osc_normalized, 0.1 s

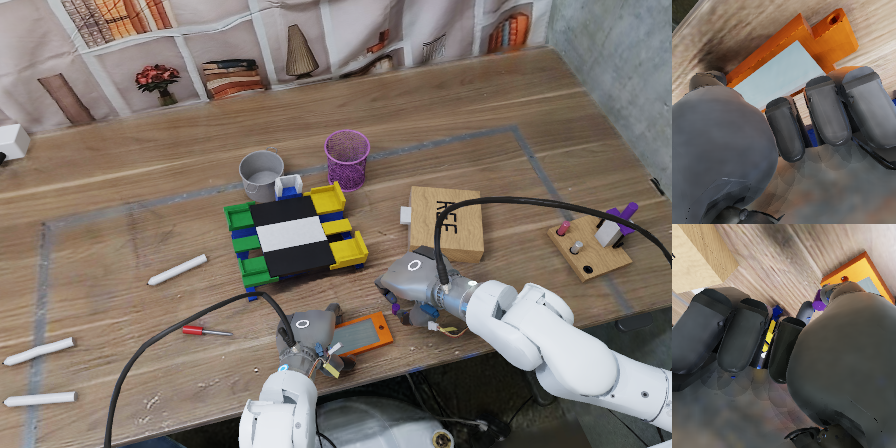R 371 -108 74, 5 1 -100, -99 -16 -5, 10, tips -30 -160 223, -28 -177 225, -10 -145 131, 11 -149 125, 27 -153 115. L 363 -10 10, 2 -34 -94, 100 6 0, 56, tips -35 133 238, -35 201 238, -4 146 139, 19 148 135, 33 153 123. Camera 48 86 875, 53 -15 -83, -27 -96 0

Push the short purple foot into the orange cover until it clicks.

[-0.005, 0.026, -0.002, 0.007, -0.010, 0.021, 1.00, 0.000, 0.000, 0.000, 0.000, 0.000, 0.000, 0.000, 0.000, 0.000, 0.000, 0.000, 0.000, 0.000, 0.000, 0.000, 0.000, 0.000, 0.000, 0.000, 0.000, 0.000, 0.72, 0.000, 0.000, 0.000, 0.000, 0.000, 0.000, 0.000, 0.000, 0.000, 0.000, 0.000, 0.000, 0.000, 0.000, 0.000]
